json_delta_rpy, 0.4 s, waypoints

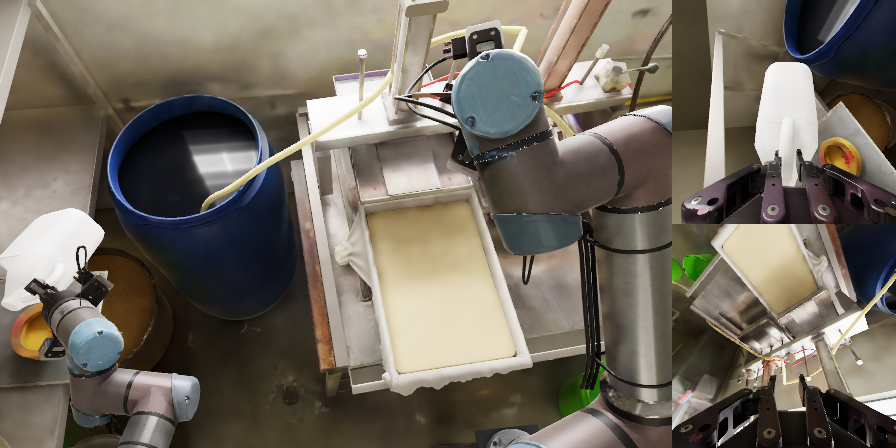R 516 -223 727, 56 -36 -74, 54 84 0, 32. L 439 639 357, 56 67 -49, -33 -37 -87, 21. Camera 82 57 1248, 45 -5 -89, -10 -99 0

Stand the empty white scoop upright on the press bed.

{"right": {"position": {"x": 0.1, "y": 0.0, "z": -0.2}}, "left": {"position": {"x": 77.1, "y": -153.8, "z": 24.8}, "rotation": {"roll": 8.9, "pitch": 9.6, "yaw": -28.4}, "grip": 0.00}}
